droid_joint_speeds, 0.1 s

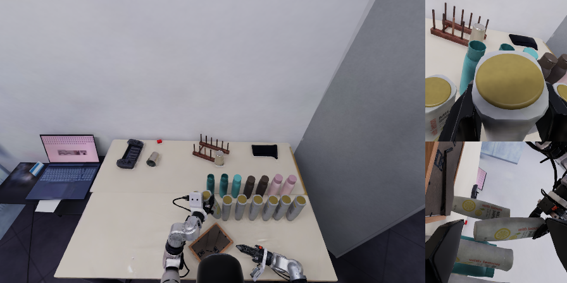R joints 0 -44 -4 -11 -80 -60 -33, 208 -90 118, 37 93 0, -27 10 96, 75. L joints -58 17 0 -21 -95 65 72, 374 33 241, 89 -36 -27, -27 -91 31, 36. Camera -43 44 1009, 69 -4 -72, -4 -100 2

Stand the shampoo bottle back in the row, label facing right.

[0.00, 0.00, 0.00, 0.00, 0.00, 0.00, 0.00, 0.08, -0.13, -0.24, -0.58, 0.36, 0.68, -0.11, 0.04, 0.82]
